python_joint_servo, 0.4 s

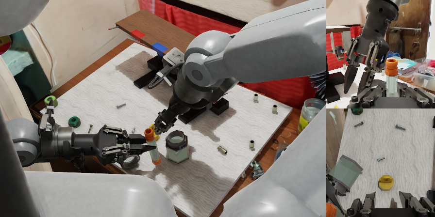R joints 70 49 -114 116 107 -28 -4, 448 -55 95, 23 43 -87, 87 -49 -1, 43. L joints 150 31 -84 -117 -66 -18 12, 367 -42 127, 20 -96 -19, -98 -20 0, 20. Camera -123 -199 736, 69 16 -70, 12 -99 -12
right.servo_j([1.215, 0.854, -1.993, 2.027, 1.864, -0.486, -0.074])
right.gripper.move(0.043)
left.servo_j([2.623, 0.545, -1.471, -2.046, -1.151, -0.319, 0.203])
left.gripper.move(0.020)

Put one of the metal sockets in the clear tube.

right.servo_j([1.270, 0.829, -2.005, 2.023, 1.856, -0.515, -0.108])
left.gripper.move(0.007)
